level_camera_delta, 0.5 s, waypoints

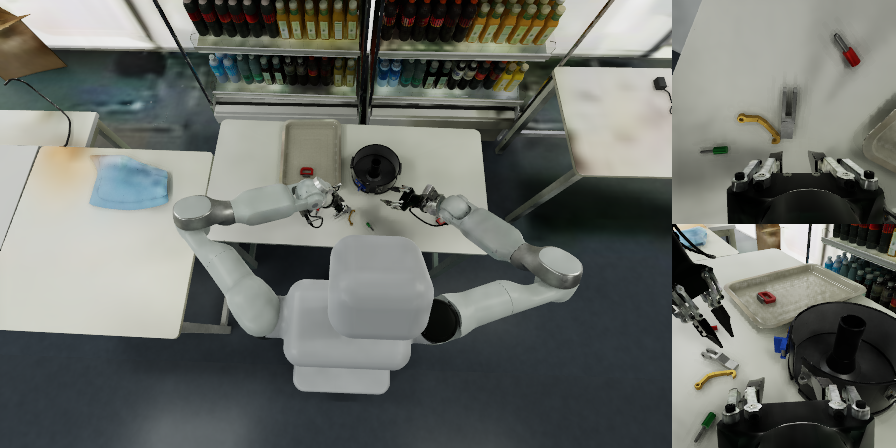R 183 1202 531, -70 57 44, 53 -1 85, 56. L 24 1240 508, 40 88 25, -53 0 85, 31. Camera 1303, -1 95 32, 100 1 0

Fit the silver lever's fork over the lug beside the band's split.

R500500500500500500501 L487495484492508512502
